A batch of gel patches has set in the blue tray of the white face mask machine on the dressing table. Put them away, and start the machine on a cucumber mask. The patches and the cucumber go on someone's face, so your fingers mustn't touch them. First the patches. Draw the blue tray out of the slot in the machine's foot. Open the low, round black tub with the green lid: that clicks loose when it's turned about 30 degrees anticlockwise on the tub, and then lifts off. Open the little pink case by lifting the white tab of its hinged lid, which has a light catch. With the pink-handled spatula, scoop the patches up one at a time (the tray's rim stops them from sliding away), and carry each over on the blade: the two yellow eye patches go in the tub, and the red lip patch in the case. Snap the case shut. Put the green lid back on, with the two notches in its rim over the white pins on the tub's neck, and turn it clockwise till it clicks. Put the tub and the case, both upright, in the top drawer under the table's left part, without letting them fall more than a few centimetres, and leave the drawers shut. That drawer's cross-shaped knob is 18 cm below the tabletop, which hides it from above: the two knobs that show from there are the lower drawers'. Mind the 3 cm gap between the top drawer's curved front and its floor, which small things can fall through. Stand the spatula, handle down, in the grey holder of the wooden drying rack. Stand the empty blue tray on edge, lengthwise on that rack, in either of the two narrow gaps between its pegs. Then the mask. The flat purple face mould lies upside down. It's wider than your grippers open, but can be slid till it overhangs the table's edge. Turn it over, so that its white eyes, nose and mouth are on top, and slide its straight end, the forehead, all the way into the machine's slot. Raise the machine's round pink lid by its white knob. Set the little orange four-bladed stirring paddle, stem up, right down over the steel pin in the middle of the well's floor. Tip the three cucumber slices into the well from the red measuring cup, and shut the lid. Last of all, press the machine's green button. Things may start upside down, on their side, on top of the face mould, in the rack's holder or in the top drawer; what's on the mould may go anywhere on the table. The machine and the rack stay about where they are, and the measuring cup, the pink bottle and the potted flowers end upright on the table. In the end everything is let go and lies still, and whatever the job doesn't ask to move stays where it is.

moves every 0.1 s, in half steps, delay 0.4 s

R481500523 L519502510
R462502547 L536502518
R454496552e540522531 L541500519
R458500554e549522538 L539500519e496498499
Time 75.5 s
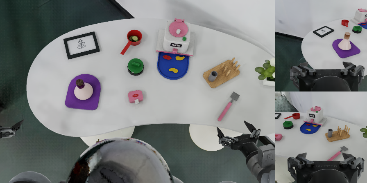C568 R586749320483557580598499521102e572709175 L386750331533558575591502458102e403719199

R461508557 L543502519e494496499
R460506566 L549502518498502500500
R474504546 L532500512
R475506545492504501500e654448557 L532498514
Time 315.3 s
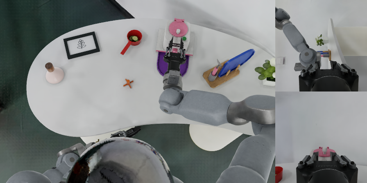C568 R544756418515505599599499485033e598699307 L505771322589498545502600501031e392725220

R504504518
R497500510
Re495510495
R498500500502500500467e497510494
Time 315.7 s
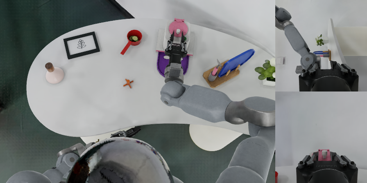C568 R546755426515504599599499485033e596702306 L505771322589498545502600501031e392725220

R500502500500502500467
R502502500500502500478
R500500500500500500485
R500500500500500500485
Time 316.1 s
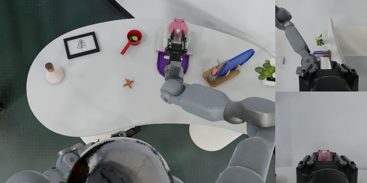C568 R546755428516504599599499485028e596703306 L505771322589498545502600501031e392725220

R500500500500500500485
R498494502486500502490
R499486504472500504490
R499478506465500506490
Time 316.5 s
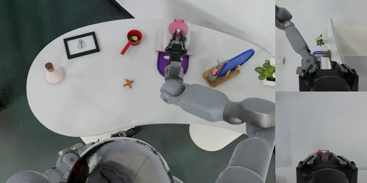C568 R546755428516504599599499484016e596703306 L505771322589498545502600501031e392725220

R499472508465500506490
R500472512465498506490e524466501
R500472514465498506490e516470502
R502474516463500507490
R502474516463500507490
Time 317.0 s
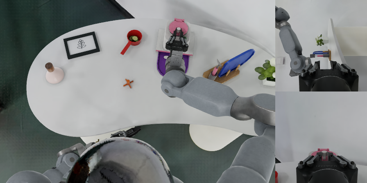C568 R546753428516524596599499484016e600697307 L505771322589498545502600501031e392725220

R502474518465500506490
R503476522464500505490
R503478522466502504490
R503480524470502504490e466474533
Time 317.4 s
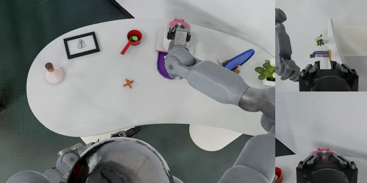C568 R547750431514550585599498485016e603689308 L505771322589498545502600501031e392725220

R502486516484502502490e478488519
R501490510
R501494504500500500515
R501494504500500500515
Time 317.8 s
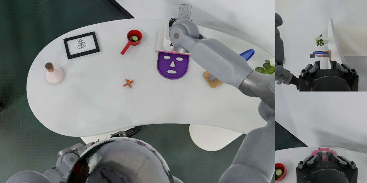C568 R547747433512572569599498485016e600682314 L505771322589498545502600501031e392725220

R501494504502500500513
R496496502
R496498501
hold
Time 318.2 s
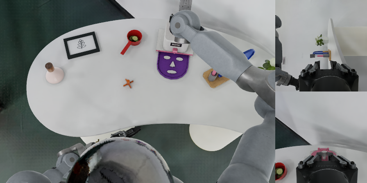C568 R547746434512575565599498485021e597681316 L505771322589498545502600501031e392725220

hold
R496476482
R491456463
R491472457514500500500
R489500457528498498500
R491544459520498496500
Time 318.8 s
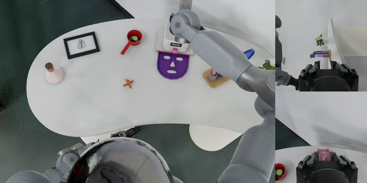C568 R547745434512575565599498485029e598681315 L505771322589498545502600501031e392725220

R491554473514498496500
R499532508508498499500
R505522528
R511490543
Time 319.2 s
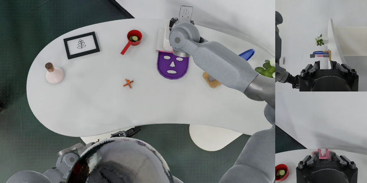C568 R546741427513566574599499484029e604683310 L505771322589498545502600501031e392725220

R506470544
R506464546
R506470548
R508480549e474502517
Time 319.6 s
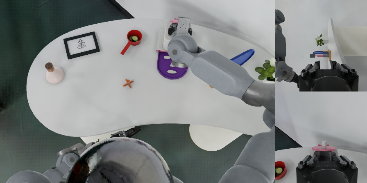C568 R546748429512562577599498485029e604686309 L505771322589498545502600501031e392725220

R508486551e470504518
R506488531
R503486512
R495468476
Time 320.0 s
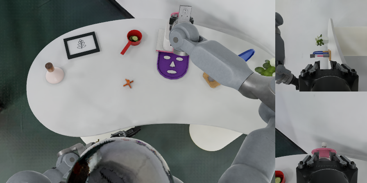C568 R548742438512562577599498486029e600684313 L505771322589498545502600501031e392725220

R489456445
R489468459
R492486487
hold
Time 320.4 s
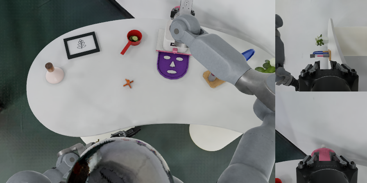C568 R549740442513562577599498485029e598684314 L505771322589498545502600501031e392725220

hold
hold
hold
R481510478496494501500
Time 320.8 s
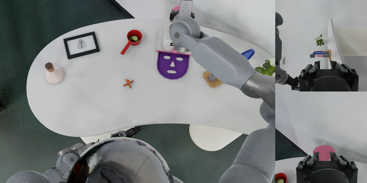C568 R547735436512562577599498485029e602683312 L505771322589498545502600501031e392725220

R464522456490488499500
R458526451490486497500
R457528449490488497500
R457528445490486499500
R453528444490486499500
R469522460492490499500
R466522458492490499500
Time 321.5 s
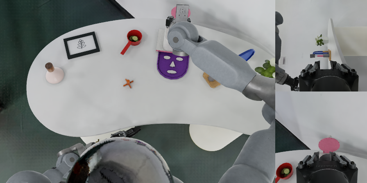C568 R541738429508566575600497492029e603683311 L505771322589498545502600501031e392725220

R461524450492488499500
R454528441490486499500e504492499
R468520458492490499500e502486504
R471514463494490499500
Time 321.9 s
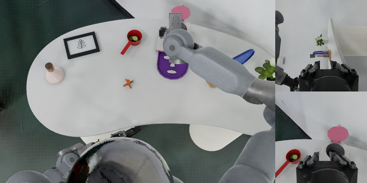C568 R533743419502570571600497500029e604684310 L505771322589498545502600501031e392725220

R462518454494490499500
R454526441492486499500
R464522456492490499500
R464520458492490499500e495486509
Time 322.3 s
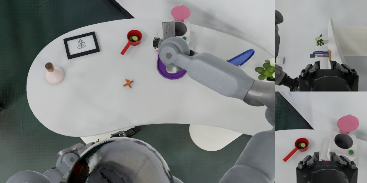C568 R526747410497575566600497508029e605683310 L505771322589498545502600501031e392725220

R458522453492488499500e493484511
R451524444492484499500
R463516460494488499500
R462518458492488499500
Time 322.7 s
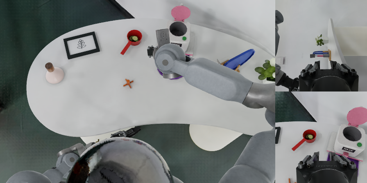C568 R520751401493578562599497515029e605683310 L505771322589498545502600501031e392725220

R458526451490488499500
R450530442490486499500e484490516
R464522458492488499500e488480516
R465520464496492499500
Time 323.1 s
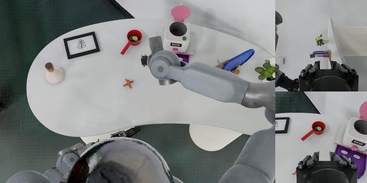C568 R513755392489581557597497523029e603682311 L505771322589498545502600501031e392725220

R461524461
R453532449
R462528458
R470526473
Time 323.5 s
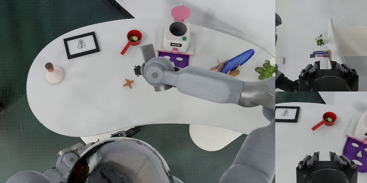C568 R505760383485585551595498530029e601681313 L505771322589498545502600501031e392725220

R476526483e481506510
R480526488e483504508
R485520492
R487514496
